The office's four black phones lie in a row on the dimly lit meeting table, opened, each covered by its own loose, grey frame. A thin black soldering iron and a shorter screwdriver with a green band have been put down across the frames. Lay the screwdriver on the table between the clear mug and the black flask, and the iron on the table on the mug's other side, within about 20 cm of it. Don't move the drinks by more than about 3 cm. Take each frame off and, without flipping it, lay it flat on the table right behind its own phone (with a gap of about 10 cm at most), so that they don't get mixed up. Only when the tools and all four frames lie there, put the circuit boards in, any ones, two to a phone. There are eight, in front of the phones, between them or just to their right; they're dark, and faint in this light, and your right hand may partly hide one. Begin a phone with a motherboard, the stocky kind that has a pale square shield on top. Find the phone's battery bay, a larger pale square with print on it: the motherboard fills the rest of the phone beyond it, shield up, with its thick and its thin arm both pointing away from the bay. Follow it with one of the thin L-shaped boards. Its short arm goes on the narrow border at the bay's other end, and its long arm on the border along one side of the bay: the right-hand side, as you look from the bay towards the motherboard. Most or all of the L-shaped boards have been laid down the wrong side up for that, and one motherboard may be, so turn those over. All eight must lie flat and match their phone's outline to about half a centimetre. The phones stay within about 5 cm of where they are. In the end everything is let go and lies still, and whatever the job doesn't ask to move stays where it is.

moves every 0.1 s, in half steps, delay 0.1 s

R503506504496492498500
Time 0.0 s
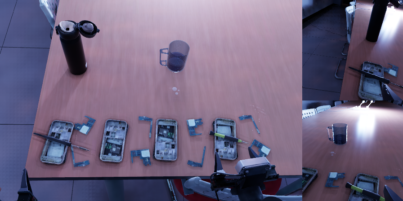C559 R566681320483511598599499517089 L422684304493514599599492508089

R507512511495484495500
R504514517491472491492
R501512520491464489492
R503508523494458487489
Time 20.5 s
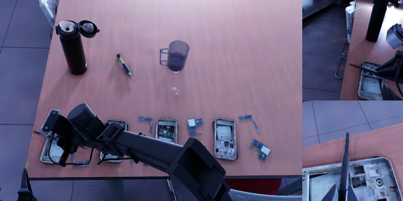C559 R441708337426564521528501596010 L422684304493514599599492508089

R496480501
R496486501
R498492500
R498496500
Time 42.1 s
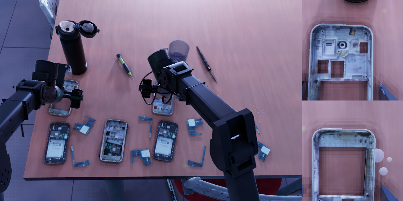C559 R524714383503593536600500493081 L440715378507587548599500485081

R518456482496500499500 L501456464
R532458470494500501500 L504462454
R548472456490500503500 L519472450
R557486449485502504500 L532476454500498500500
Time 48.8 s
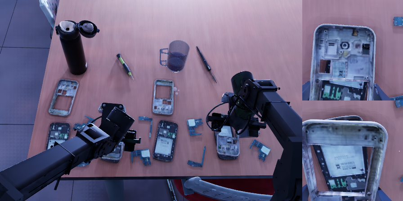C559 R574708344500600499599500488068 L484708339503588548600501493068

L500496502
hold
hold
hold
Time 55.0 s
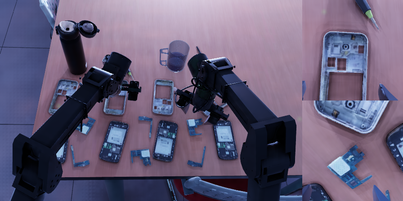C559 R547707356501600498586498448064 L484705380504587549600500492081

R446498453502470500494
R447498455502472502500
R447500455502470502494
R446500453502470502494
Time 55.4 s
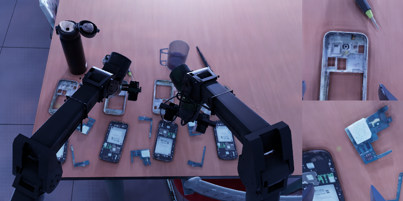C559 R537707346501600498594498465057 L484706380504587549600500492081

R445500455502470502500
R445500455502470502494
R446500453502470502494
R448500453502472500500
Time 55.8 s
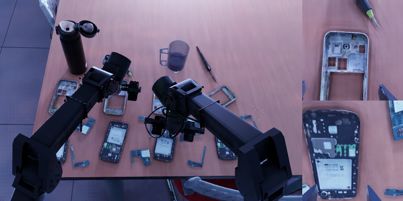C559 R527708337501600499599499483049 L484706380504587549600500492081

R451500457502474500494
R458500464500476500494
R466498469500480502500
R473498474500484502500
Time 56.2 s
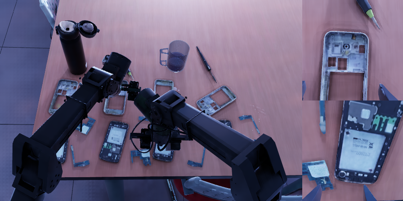C559 R518708330501600499600499499043 L484706380504587549600500492081

R480500479500488500500
R484500484500490502500
R486500486500490502500
R487500488500492502500
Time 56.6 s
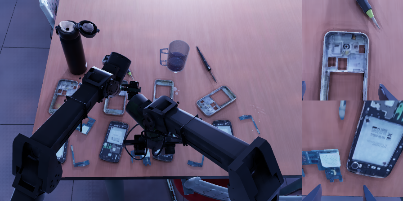C559 R514708326501600499600499506042 L484706380504587549600500492081

R485498488500492502500
R487498488500492502500
R487498488500492500500
R489500489500492500500
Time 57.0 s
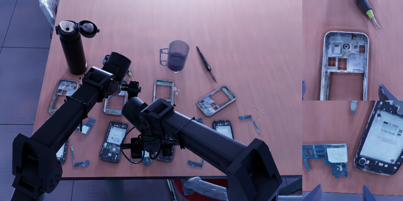C559 R512708324501600499600499510042 L484706380504587549600500492081

R493500493
hold
hold
hold
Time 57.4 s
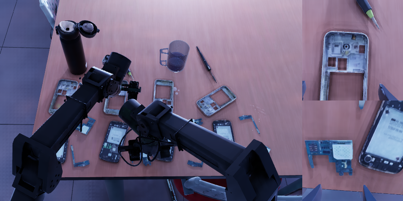C559 R511708323501600499599499512042 L484706380504587549600500492081

R500520502500498502495
R500540502500498502495
R500546502
R498542504
R498532504
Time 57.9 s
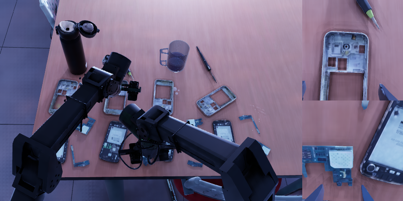C559 R511714323501600499599499514038 L484706380504587549600500492081

R498528502
R498520500
R500514500
R500512500
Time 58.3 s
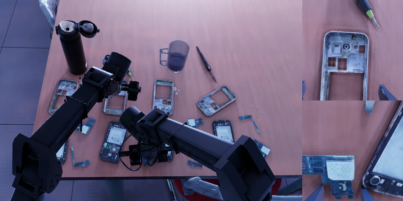C559 R510718323501600499599500514038 L484706380504587549600500492081

R500512500
R500510500500500500463
R500510500500500500463
R504512501500500498477
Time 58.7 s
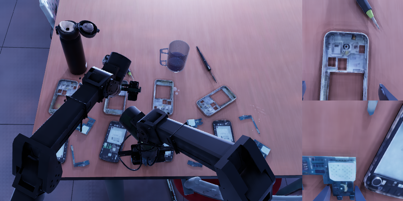C559 R510718323499600500599501514023 L484706380504587549600500492081

R504510499500500498479
R504510499500500498479
R504510501498502498479
R506492501
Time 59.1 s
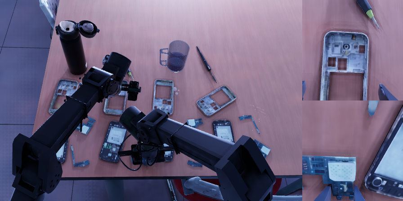C559 R510718323499600500599501514023 L484706380504587549600500492081

R504476499
R504462499
R502452500
R502464500
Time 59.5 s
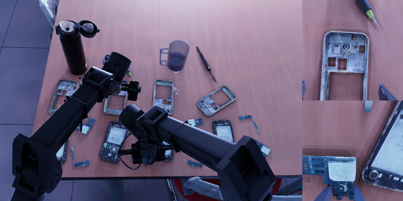C559 R510714323501600499599499514023 L484706380504587549600500492081

R502480498
R500492498
R500492500
R500492502
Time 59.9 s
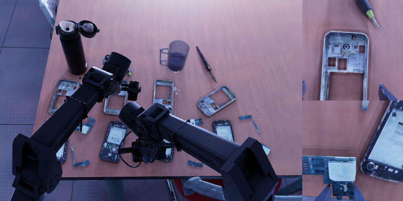C559 R510712323501600498599499514023 L484706380504587549600500492081

R500492502
R500494500
R500496500
hold
hold
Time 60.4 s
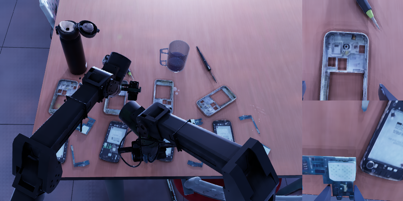C559 R510711323501600499599500513023 L484706380504587549600500492081

hold
R500500500500500500506 L486496482
L470490466496500499500
L457480456496498499500
L452480453
L455486454496498501500
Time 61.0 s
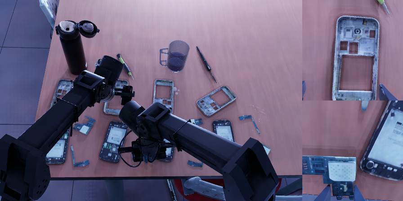C559 R510711323501600499599499513023 L478704372503589546600500493081

L459486454
L456488450494500499500
L452486449
L450486449494498499500
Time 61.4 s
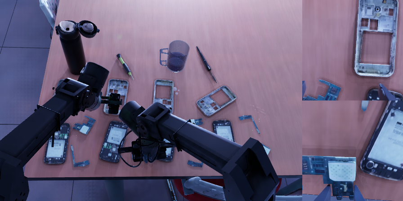C559 R510711323501600499599499513023 L469701363503590543600500494081

L450488447494498501500
L455490446494500501500
R484498502500506500500 L453490444494500501500
R467496504502512500500 L451490443492500501500
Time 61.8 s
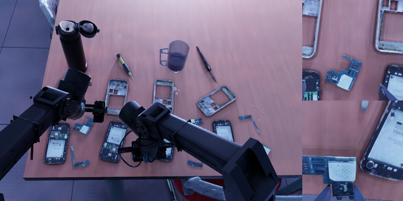C559 R510711323501600499599500513023 L459697353502591541600499496081

R457498503500514500500 L451490445492500501500
R448502499498520500500 L451492441492500503500
R439500502498524500500 L449492439492500503500
R435500502500526498500 L451492441490500501500
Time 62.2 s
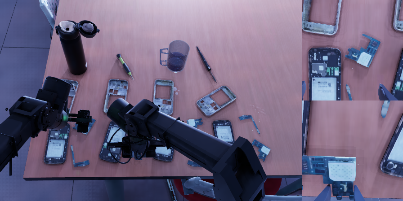C559 R501709325500600500600500503023 L450694342501592538600500498081

R443504501500524498500 L451492443490500501500
R458506501498520498500 L455494444490500501500
R468508500498516498500 L462496451492500501500
R480506499498512498500 L476500467492500501500
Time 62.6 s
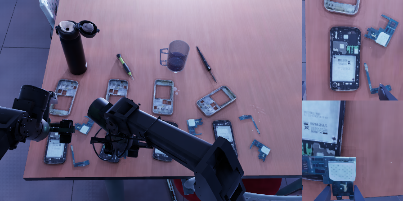C559 R491709326500600501599500490023 L441691332501594535600500499081

R484508498500508498500 L479502471492502501500
R484510500500508498500 L481502471494502501500
R484512500500506498500 L481502473494500501500
R486512498 L484502480
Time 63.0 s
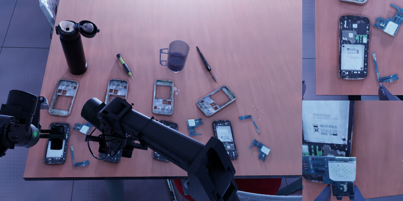C559 R487710326500600501599500484023 L437690328501594533600499500081

R492510499498504498500 L490506485494502501500
R496512499 L495506489
R498518498 L499506492
R496522498 L501506494
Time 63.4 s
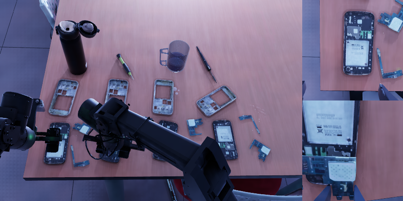C559 R486711326500600501598500482023 L435690326500595533600500500081

R496524499 L501506496
R496520498 L501508496
R498514498 L501506496
R498510498 L501506496
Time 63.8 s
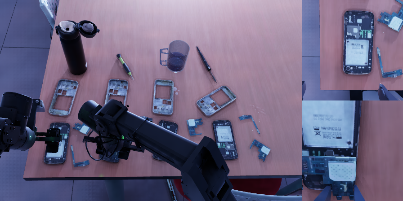C559 R486713326501600501598500481023 L435690326500595532600500499081

R498508498 L500504498
R498508498
R498508498
R498506498
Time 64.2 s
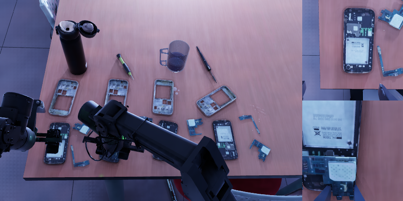C559 R486713326501600501598499481023 L435690325500595531600500499081

hold
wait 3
R500504500
R500508502502502502500
R500510500
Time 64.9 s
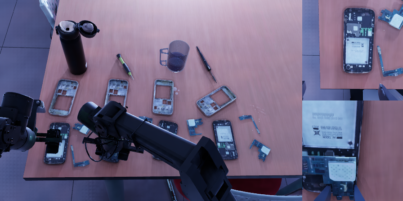C559 R486715326501600500598499482023 L435690325500595531600500499081

R500506502
R498496504
R498496504
R498496502
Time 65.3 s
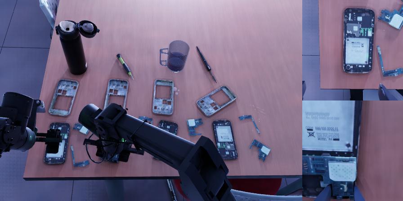C559 R486716325501600500598499481023 L435690325500595531600500499081

R498496502
R498496504
R498496502
hold
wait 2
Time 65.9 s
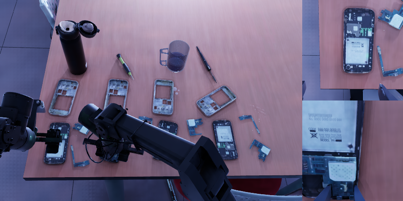C559 R485716326500600501598500481023 L435690325500595531600500499081

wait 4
R502500500500500500514
R502500500500500500511
R500500502500500500507
hold
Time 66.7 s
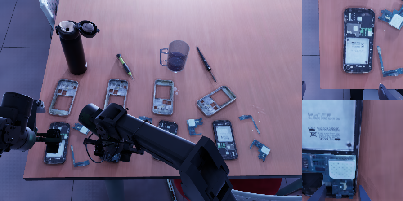C559 R486716326500600501598500481033 L435690325500595531600500499081

hold
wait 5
R500490498
R500478498
R510466501500502500500
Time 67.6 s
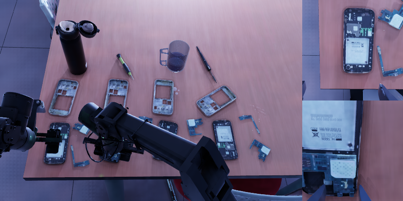C559 R485714326500600501598500481034 L435690325500595531600500499081

R518460504500504500500
R543466514500512500500
R561476524500518500500
R556490521500518500500
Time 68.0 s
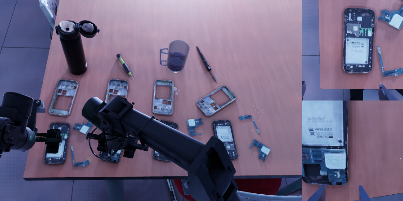C559 R490709327501600501597499477033 L435690325500595531600500499081

R554494521500516502500
R558496522501518504500
R563494524501520504500
R567496529501522504500
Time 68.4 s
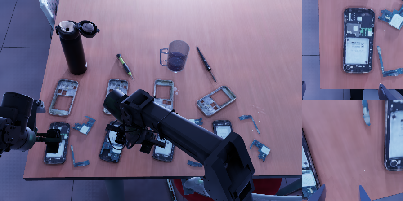C559 R503708332501600500594499465034 L435690325500595531600500499081

R565496526500520502500
R563496524500520502500
R564498522499520504500
R568498523499520504500
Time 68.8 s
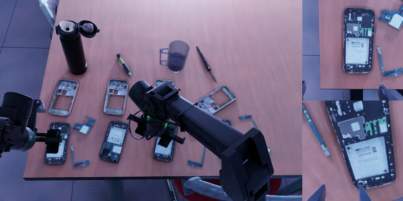C559 R516708337502600500588499453033 L435690325500595531600500499081

R563498524499520504500
R565498525501520504500
R565498525501520504500
R563498524500518502500
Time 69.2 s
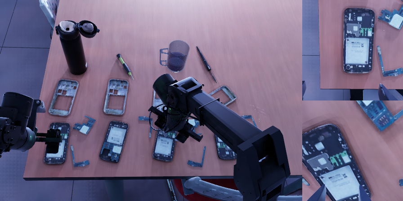C559 R530708342501600500580499441034 L435690325500595531600500499081

R563498524500518502500
R566498523500518502500
R566498521499518504500
R568498523499518504500
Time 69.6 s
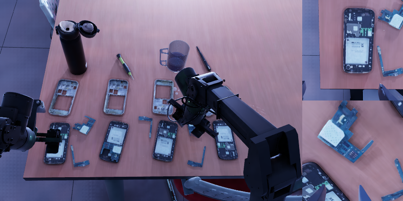C559 R543708347501600500572499431033 L435690325500595531600500499081

R566500523499518504500
R563498524500518502500
R563500524500518502500
R566502523500518502500
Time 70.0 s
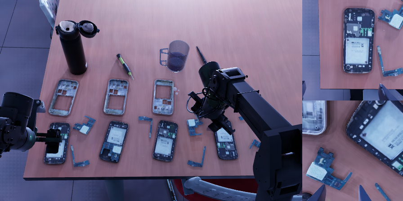C559 R556707352501600500562500422034 L435690325500595531600500499081

R566502523500518502500
R565502525500518502500
R565502525498518504500
R566502523498518504500
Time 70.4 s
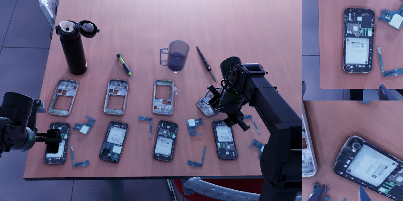C559 R570707357501600501551500414033 L435690325500595531600500499081

R560502520498516504500
R550502517500514502500
R540502515500512502500
R533502512500510502500
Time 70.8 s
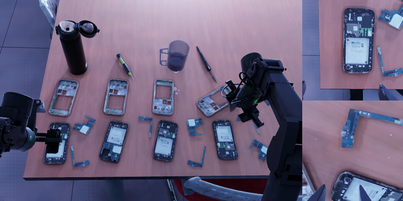C559 R582708361501600500541500409034 L435690325500595531600500499081

R521502509500506502500
R515502506498506502500
R513502506498506504500
R514502504
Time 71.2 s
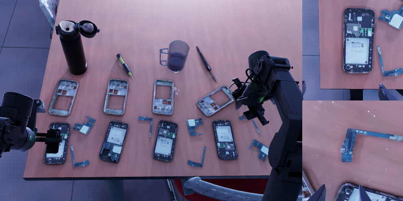C559 R587708363501600500537500407033 L435690325500595531600500499081

R512502504500504502500
R509502505500504502500
R511502505
R512502504500504502500
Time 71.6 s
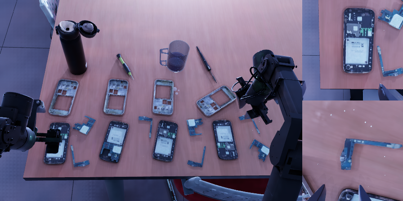C559 R590708364500600500535499406034 L435690325500595531600500499081

R504502501
hold
R496502501
R496502501
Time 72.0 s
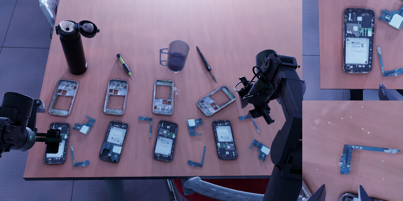C559 R591708364500600499533499406033 L435690325500595531600500499081

hold
hold
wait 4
R500520500500502500500
R502540498500504500500
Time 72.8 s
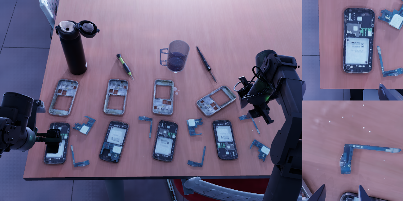C559 R591709364500600499533500406033 L435690325500595531600500499081

R502546500
R502542502
R501530504
R499526504
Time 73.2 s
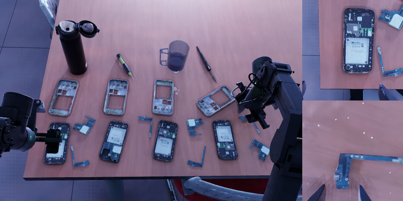C559 R591716364499600499532499405034 L435690325500595531600500499081

R500518502
R500516502
R502514502
R502514502
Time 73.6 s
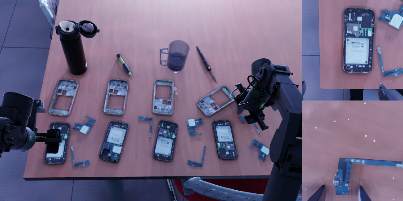C559 R591717364499600499531500405033 L435690325500595531600500499081

R502514502500502500467
R502514502500502500467
R500514498500500500480
R501514494498500500488
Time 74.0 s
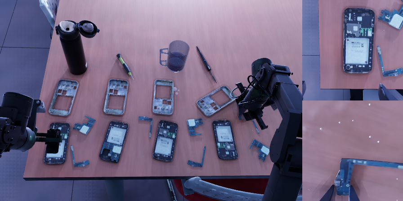C559 R591717365499600501531501405014 L435690325500595531600500499081

R501514496498500500488
R501514496496500499488
R501496496
R501478496
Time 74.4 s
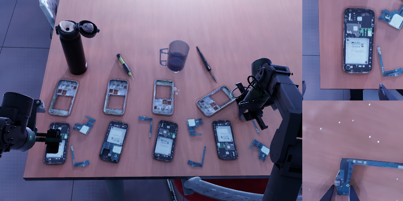C559 R591717365499600501531501405014 L435690325500595531600500499081

R501464494
R502452496
R502464498
R502476500
